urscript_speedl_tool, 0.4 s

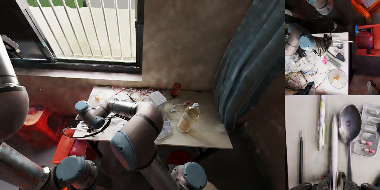R -341 925 422, 0 100 1, 13 -1 99, 22. L -590 371 510, 34 94 4, -94 34 5, 88. Camera 938, 2 77 64, 100 -3 0

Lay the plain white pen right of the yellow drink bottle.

speedl(in_tool([0.000, 0.001, -0.002, 0.00, 0.00, 0.00]), a=5) # right
rq_move(199) # right
speedl(in_tool([0.000, 0.000, 0.000, 0.00, 0.00, 0.00]), a=5) # left
rq_move(0) # left
